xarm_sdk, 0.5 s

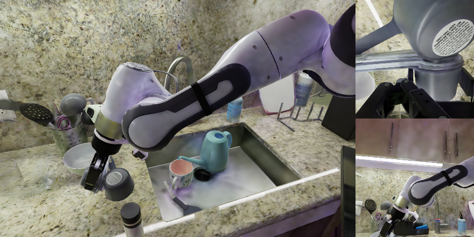R 810 188 124, 30 34 -89, -57 81 12, 62. Camera 377 427 592, 45 -72 -53, -84 -54 0
arm.set_servo_cartesian([809.7, 188.0, 123.9, 172.6, 25.7, -147.9])
arm.set_gripper_position(602)

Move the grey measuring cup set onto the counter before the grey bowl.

arm.set_servo_cartesian([815.5, 200.4, 94.9, 167.4, 25.8, -149.9])
arm.set_gripper_position(206)
